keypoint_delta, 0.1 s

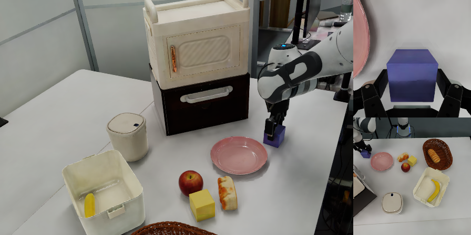R 301 793 1012, 0 100 0, 58 0 81, 78. Camera 832, -5 56 83, 100 8 0

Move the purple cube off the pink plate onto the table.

R499499500494501492507501510
